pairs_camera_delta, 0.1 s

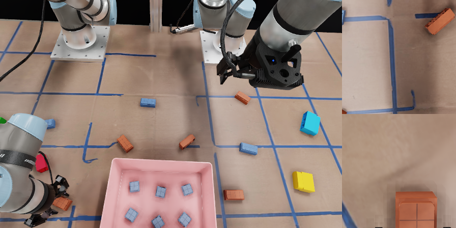R -354 282 615, -6 49 87, 38 -79 48, 50. L 178 -83 521, -12 36 93, -99 -8 -10, 88. Camera 714, 6 -49 -87

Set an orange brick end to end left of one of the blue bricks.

R: position x=+0 y=+2 z=+5 rotation rx=+0.0 ry=+0.0 rz=-0.2 grip=-1
